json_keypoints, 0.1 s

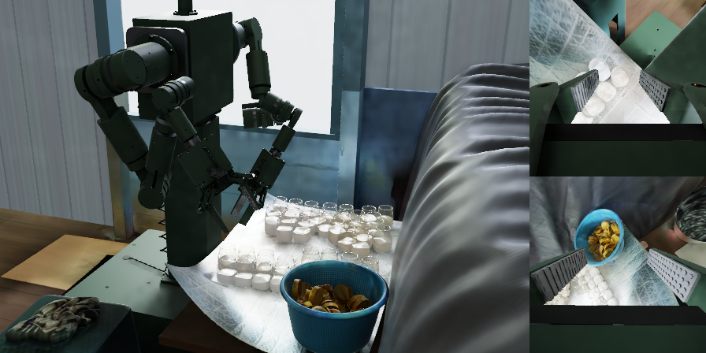R 346 -419 323, 56 2 -83, -51 -78 -36, 85. L 200 -94 177, -39 -36 -85, -68 73 0, 63. Camera 860 -1675 931, -32 88 -34, 94 34 0
{"right": {"points": [278.6, -421.2, 422.4, 372.8, -378.3, 342.1, 319.0, -460.3, 304.1]}, "left": {"points": [246.9, -50.9, 279.0, 171.9, -63.2, 177.3, 228.1, -124.0, 177.0]}}

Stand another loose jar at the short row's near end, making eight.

{"left": {"points": [258.9, -35.7, 308.1, 184.4, -46.1, 205.5, 241.0, -108.5, 205.4]}}
